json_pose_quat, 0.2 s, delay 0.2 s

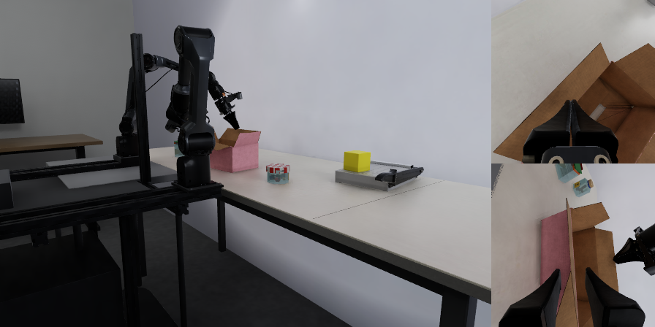R 160 -38 139, 65 61 -45, 54 5 84, 31. L 363 18 166, 38 -34 -86, -65 -76 1, 0. Camera -471 -1174 271, 58 79 -18, 80 -60 -1
{"right": {"position": [0.160, -0.038, 0.139], "rotation": [0.126, 0.465, 0.714, 0.508], "gripper": 0.031}, "left": {"position": [0.363, 0.018, 0.166], "rotation": [0.097, 0.906, -0.330, 0.246], "gripper": 0.000}}

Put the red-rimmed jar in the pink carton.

{"right": {"position": [0.182, -0.090, 0.134], "rotation": [0.072, 0.533, 0.694, 0.478], "gripper": 0.053}, "left": {"position": [0.360, 0.018, 0.164], "rotation": [0.092, 0.906, -0.336, 0.242]}}
